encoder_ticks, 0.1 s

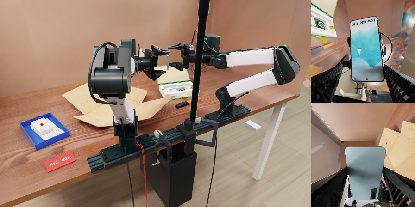R joints 21 35 19 17 -33 89, 222 -67 272, 59 81 0, 1 -1 -100, 71. L joints -31 57 30 14 59 -70, 171 -11 265, 2 -99 -10, -16 -10 98, 88. Camera -592 453 565, 76 -42 -49, -48 -88 0
2291,2451,2266,2236,1669,3065,71,1697,2693,2391,2207,2715,1254,88

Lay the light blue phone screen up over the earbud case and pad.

2289,2452,2264,2242,1667,3068,30,1684,2715,2329,2383,2725,1070,88
